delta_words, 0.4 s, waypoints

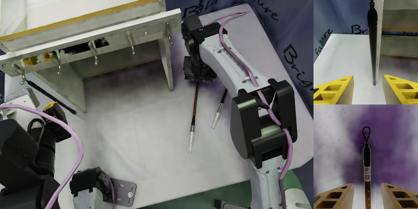R 68 684 341, 1 100 8, 99 0 -16, 31. L -315 456 162, -36 46 81, 92 5 38, 32. Camera 719, -10 93 34, 99 11 0

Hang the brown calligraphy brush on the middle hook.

R down 21 tipaway 0 open 1 L right 3 down 3 near 2 tipnear 1 tipright 1 close 1
